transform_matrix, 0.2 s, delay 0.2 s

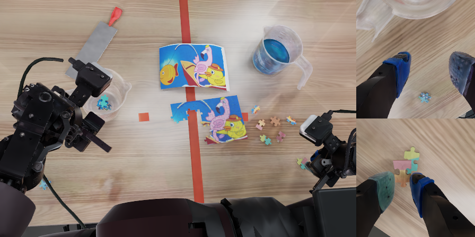R 174 -227 41, 16 16 -97, 70 -72 -1, 13. L 242 235 113, 24 -19 -95, -62 -78 0, 32. Camera 2 199 853, 31 -18 -93, -6 -98 17
right matrix: 0.698 0.698 0.157 0.174 0.680 -0.716 0.160 -0.227 0.224 -0.006 -0.975 0.041; gripper: 0.013
left matrix: 0.746 -0.620 0.243 0.242 -0.591 -0.784 -0.188 0.235 0.307 -0.004 -0.952 0.113; gripper: 0.032

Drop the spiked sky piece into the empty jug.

right matrix: 0.704 0.694 0.154 0.173 0.677 -0.720 0.153 -0.232 0.217 -0.003 -0.976 0.049; gripper: 0.010
left matrix: 0.652 -0.736 0.185 0.209 -0.713 -0.677 -0.183 0.264 0.260 -0.013 -0.966 0.092; gripper: 0.033
